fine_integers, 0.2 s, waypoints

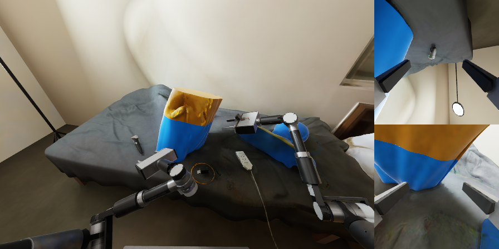R 749 -231 152, 48 75 -46, 85 -52 4, 82. L 553 192 90, 63 56 -53, -67 74 -1, 82. Base. Camera 139 1 588, 81 0 -58, 1 -100 1
74931,-23137,15190,-20321,-11664,-12569,8186,55297,19248,9025,-7776,20181,4214,8155,0,0,0

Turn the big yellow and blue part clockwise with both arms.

76237,-23202,15062,-20387,-11474,-12620,8200,55302,19250,9003,-7773,20180,4228,8198,4,1,2
